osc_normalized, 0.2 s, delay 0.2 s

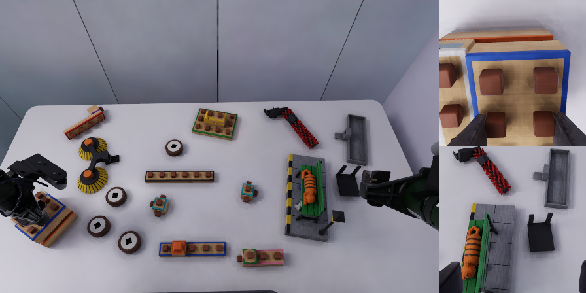R 208 -328 285, 70 -6 -72, -10 -100 -1, 77. L 232 383 91, -2 0 -100, -53 -85 1, 45. Camera 2 -33 704, 55 -1 -83, -2 -100 0

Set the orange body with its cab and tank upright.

[0.000, 0.000, 0.000, 0.000, 0.000, 0.000, -0.56, -0.003, -0.002, -0.002, 0.000, 0.000, 0.000, 1.00]
